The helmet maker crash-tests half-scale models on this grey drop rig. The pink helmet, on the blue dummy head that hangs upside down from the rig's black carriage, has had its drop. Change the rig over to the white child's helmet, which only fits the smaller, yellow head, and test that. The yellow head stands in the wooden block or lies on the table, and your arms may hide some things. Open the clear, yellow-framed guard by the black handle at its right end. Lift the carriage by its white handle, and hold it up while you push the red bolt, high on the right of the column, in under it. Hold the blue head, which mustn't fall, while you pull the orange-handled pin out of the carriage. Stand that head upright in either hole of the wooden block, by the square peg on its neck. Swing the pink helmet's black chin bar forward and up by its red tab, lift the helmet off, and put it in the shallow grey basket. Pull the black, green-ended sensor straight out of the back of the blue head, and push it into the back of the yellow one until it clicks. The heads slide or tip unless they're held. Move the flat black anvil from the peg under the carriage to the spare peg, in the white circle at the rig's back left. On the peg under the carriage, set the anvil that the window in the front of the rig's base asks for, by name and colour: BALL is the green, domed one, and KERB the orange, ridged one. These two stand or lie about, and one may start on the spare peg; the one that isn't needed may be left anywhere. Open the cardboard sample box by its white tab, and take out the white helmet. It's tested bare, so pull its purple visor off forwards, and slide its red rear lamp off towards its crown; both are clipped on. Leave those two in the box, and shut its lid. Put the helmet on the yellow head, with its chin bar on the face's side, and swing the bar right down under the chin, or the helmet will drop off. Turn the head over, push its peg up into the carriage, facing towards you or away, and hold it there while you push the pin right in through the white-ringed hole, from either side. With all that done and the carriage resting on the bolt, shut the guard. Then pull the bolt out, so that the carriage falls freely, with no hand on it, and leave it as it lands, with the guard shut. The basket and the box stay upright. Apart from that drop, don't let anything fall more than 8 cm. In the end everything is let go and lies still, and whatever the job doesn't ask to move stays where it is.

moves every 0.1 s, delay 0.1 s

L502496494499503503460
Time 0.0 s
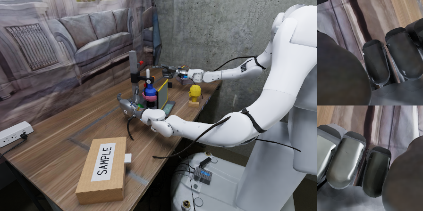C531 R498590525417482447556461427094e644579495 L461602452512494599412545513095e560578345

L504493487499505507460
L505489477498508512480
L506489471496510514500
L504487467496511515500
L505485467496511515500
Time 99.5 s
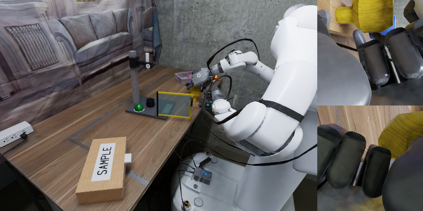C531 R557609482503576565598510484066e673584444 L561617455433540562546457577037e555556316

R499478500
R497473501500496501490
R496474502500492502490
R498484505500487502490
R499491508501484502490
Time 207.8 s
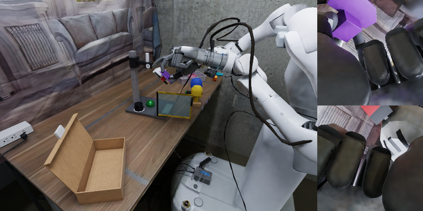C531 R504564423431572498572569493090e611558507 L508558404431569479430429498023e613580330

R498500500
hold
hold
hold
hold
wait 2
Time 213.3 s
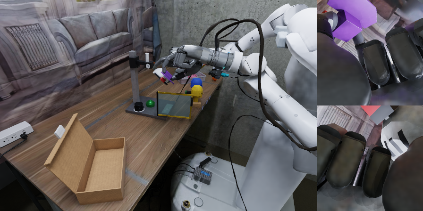C531 R503564423431572499572569493069e611559506 L509555395431569479430429498023e615574320

hold
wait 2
L500502490500499498500
L500503480501499497500
R504502502502498500490 L492511477501498496500
R508505504504497500490 L483519479501497495500
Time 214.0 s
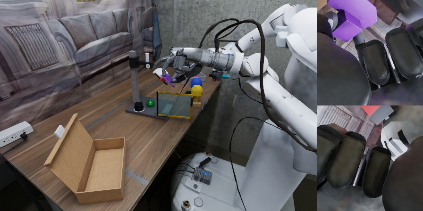C531 R504564423431572499572569494069e611558507 L508558390435573480426433496023e615571317

R510507505506496500490 L478523480501497495500
R507505502504497500490 L484514486500498498500
R510505505505495499490 L484514486500498498500
R514508507508493498490 L480521486502498495500
R516510511509492498490 L476524482501497494500
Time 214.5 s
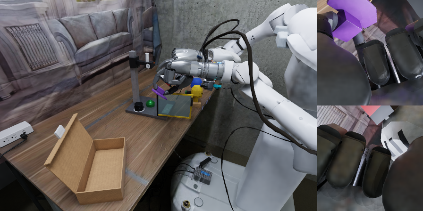C531 R509568426432573501573568506069e616554513 L500570384443580480420441493023e612569314

R511505506506494500490 L482512487500498497500
R510505508505494499490 L481511488501499497500
R513507509506491498490 L477517488502499494500
R513508514508490498490 L473521483501498494500
R509504509505493499490 L480511488501498497500
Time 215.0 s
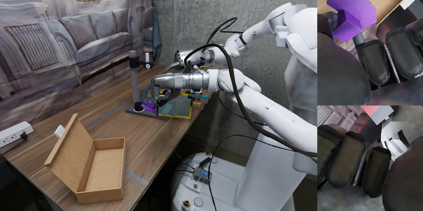C531 R515572431434575500573564524069e624546523 L490580378453586482414450489023e606569312

R508504510505494499490 L479512489501499496500
R511506511506491498490 L475517490503500493500
R511507516506490498490 L470519485502499492500
R506503511504493499490 L478509489501499496500
R506503512504493499490 L477510491501499495500
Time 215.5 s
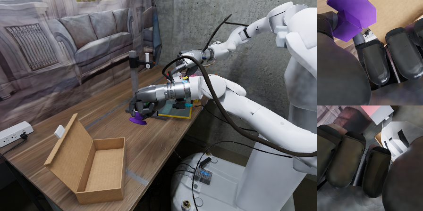C531 R519575436436577497570560539069e632536530 L479589374463592485409461487023e598569312

R508505514505491498490 L473517493502500492500
R508506520507491498490 L467519489502500491500
R504502514505494499490 L476509490501500495500
R505502514504494498490 L476510492501500495500
R508504515505491498490 L473517495502500491500
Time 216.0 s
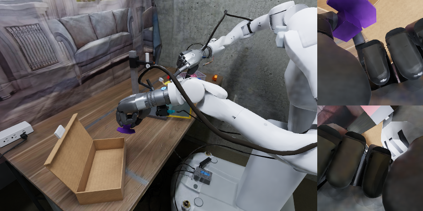C531 R524577441440580494565553554069e637528533 L469598372476596489404475488023e588570314

R507505521506490498490 L467520492502500490500
R503502515504494498490 L475509494501500494500
R504502516504494498490 L477512494500499494500
R508504516505491498490e504493502 L475519497500500492500
R508505522506491497490 L471525497499500490500
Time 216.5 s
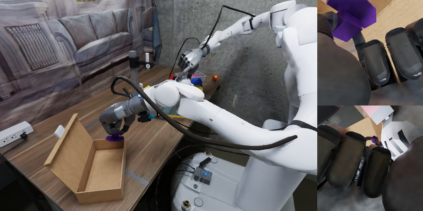C531 R529580447445583491557545568069e639522534 L457607370491599491401490488023e576570317

R503502516503495498490 L480515498499500494500
R506503519504492498490 L486519499499500496500
R513506524507487496490 L490530500499500496500
R507504522506492497490 L494525500500500497500
R507502523506491497490 L498523501
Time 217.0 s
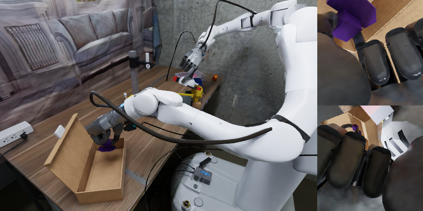C531 R533583457451586491547536581069e638518535 L450619369500599489401499488023e567570322

R515506525507486495490 L499527501
R516506533508486493490 L502533500
R515505534508487493490 L502531501e500503503
R509502523505492496490 L501520501e499500501
R511502521505494495490 L501509500
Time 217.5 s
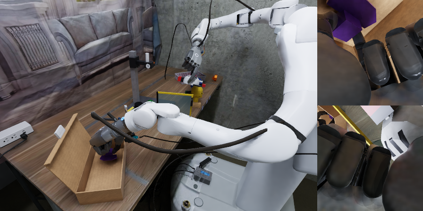C531 R542587469461592492530521593069e633513534 L450631369500599490401499488023e568571323

R519504525506491492490
R517504524505492493490
R515503523504495493490
R517503521504496492490
R516503519504497492490
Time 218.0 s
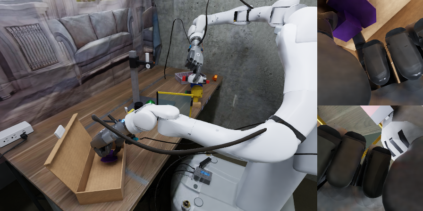C531 R550589480474596496520509598069e629510534 L450631369500599490401499488023e568571323

R513502514503498494490
R510502510502498495490
R507504507501499497490
R505507504
R504508503500500498490e498494499
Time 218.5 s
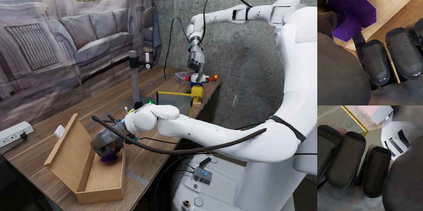C531 R554591485480598500517504598069e626508533 L450631369500599490401499488023e568571323

R505508502e497493499
R504507503
R504507503500500498490
R503507503
R502504501
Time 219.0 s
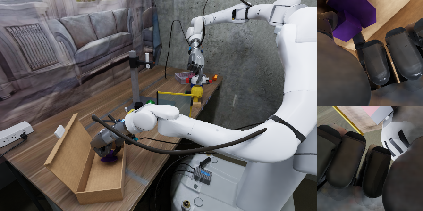C531 R555595487482598500516503599069e626508533 L450631369500599490401499488023e568571323

R502502499
R502500499
R502500499
hold
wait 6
L500500500500500500527
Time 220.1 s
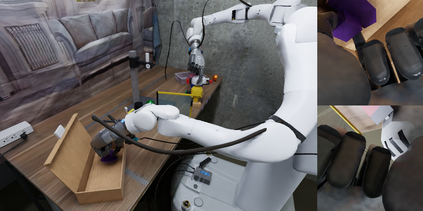C531 R556595487483598499517503599069e626508533 L450631369500599490401499488023e568571323

L500500500500500500527
L500500500500500500515
hold
hold
hold
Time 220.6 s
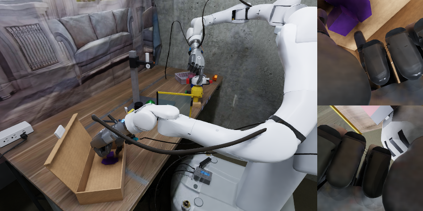C531 R556595487483598499517503599069e626508533 L450631369500599490401499488043e567571323

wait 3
L500487501
L500473503
L501455505
L503446506500502502500
L514458512501506504500
L524476516501508505500
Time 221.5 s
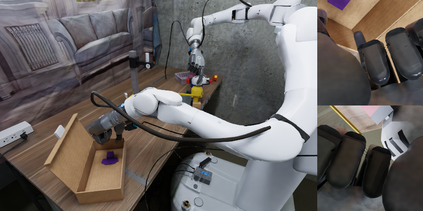C531 R556595487483598499517503599069e626508533 L451613372497599490400496491043e568568320

L533490519501510504500
L521494512500506502500
L521493511500506502500
L525490515501508504500
L532489519501511504500
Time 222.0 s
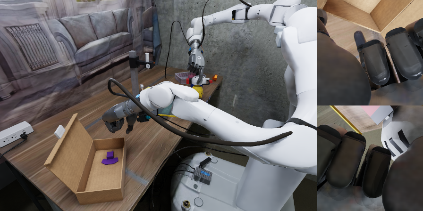C531 R556595487483598499517503599069e626508533 L464608380490599492401491504043e576567314

L522494511500507502500e513494489
L521492511500507502500
L525490514501509503500
L532488519501511504500
L521493510500506502500
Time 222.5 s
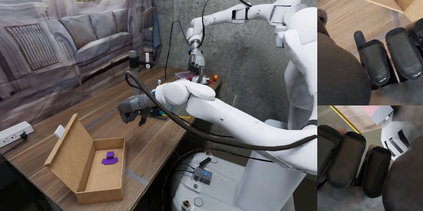C531 R556595487483598499517503599069e626508533 L477604388484599496403486520043e583565309

L521493511500507502500
L525490514500509503500
L532489518500511503500
L521493511500507502500
L521494511501507502500
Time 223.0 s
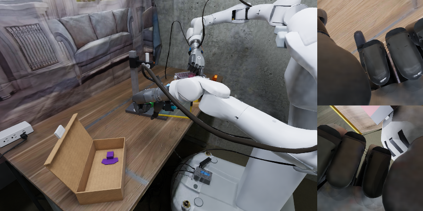C531 R556595487483598499517503599069e626508533 L488600394480598498407482533043e590562305

L526491514501510503500
L532490518500512503500
L520493510500507502500
L521493511500507502500
L526492515501510502500
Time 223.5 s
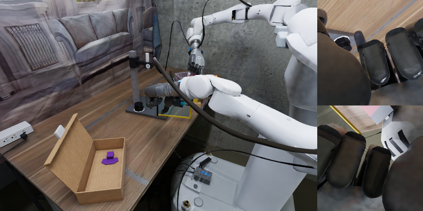C531 R556595487483598499517503599069e626508533 L499597401476597502414478546043e594559302

L532490520501513503500
L520494511500508502500
L520494511500507502500
L525493515500510502500
L532492520501513503500
